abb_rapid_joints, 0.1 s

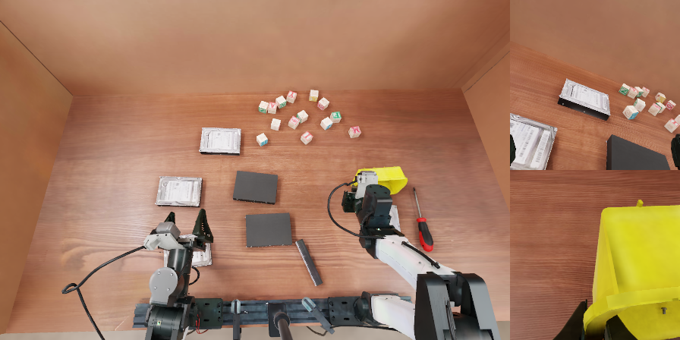R joints 0 83 23 21 6 0, 349 -266 62, 77 -10 -63, -8 -99 7, 9. L joints -8 0 1 -6 -4 -23, 239 230 185, 100 -6 -7, -3 -92 39, 91. Camera 74 56 881, 38 0 -92, -1 -100 0
T_ROB_R: MoveAbsJ [-0.2,82.7,22.7,21.2,5.5,-0.4], vmax, fine, tool0;
T_ROB_R: g_MoveTo 9.4;
T_ROB_L: MoveAbsJ [-7.5,0.0,1.1,-5.6,-3.9,-22.7], vmax, fine, tool0;
T_ROB_L: g_MoveTo 91.0;

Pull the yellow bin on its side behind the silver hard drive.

T_ROB_R: MoveAbsJ [-1.3,85.3,21.1,25.2,8.6,1.6], vmax, fine, tool0;
T_ROB_R: g_MoveTo 3.2;
